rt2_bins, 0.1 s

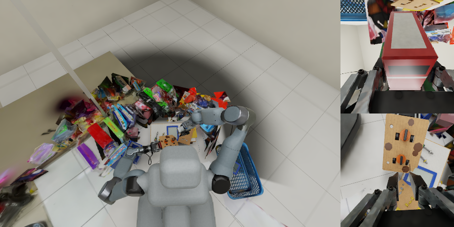R 382 -45 385, -11 43 -90, 90 43 10, 21. L 348 74 271, 27 -96 -9, 96 27 0, 50. Camera -85 35 1647, 47 -1 -88, -3 -100 -1

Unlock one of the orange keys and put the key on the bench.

0 127 130 124 129 129 128 204 128 128 128 128 128 128 233
